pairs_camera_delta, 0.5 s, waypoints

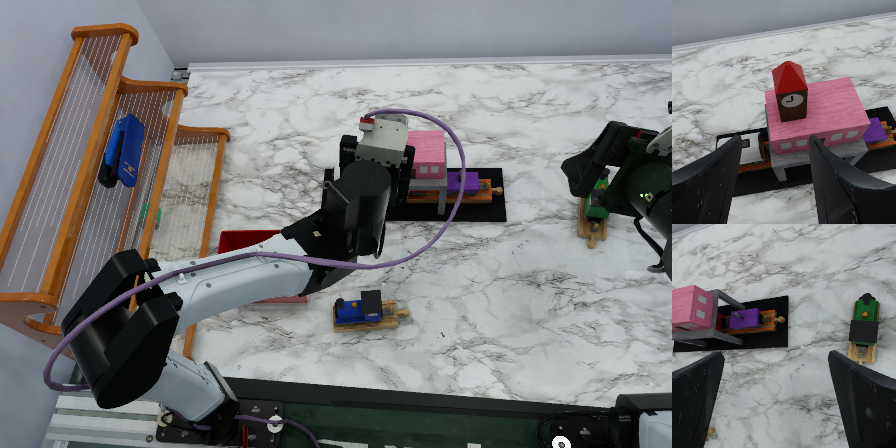R 354 -72 728, -8 -58 81, 97 16 20, 85. L 69 -103 825, 22 -77 60, 97 18 -14, 53. Camera 865, -12 -50 -86

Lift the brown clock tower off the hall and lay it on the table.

L: position x=+25 y=-16 z=+2 rotation rx=+7.3 ry=+0.8 rz=-11.3 grip=-1
